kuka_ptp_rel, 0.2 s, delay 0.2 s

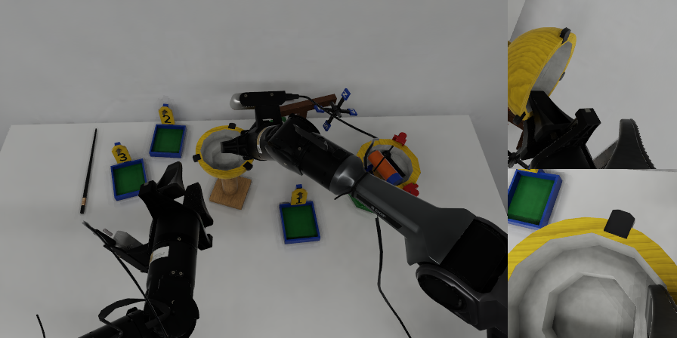R joints 42 123 -110 -16 45 42, 446 54 168, 55 26 -80, 19 -96 -18, 13. L joints -55 68 -37 -88 -56 -49, 304 161 281, 97 -1 -23, 21 44 87, 44. Camera 18 67 782, 52 -2 -86, -4 -100 0

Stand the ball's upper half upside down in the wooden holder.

R: PTP_REL {A1 -0.01, A2 0.12, A3 1.07, A4 -0.35, A5 -1.12, A6 0.48}
R: GRIP(0.0)
L: GRIP(44.7)
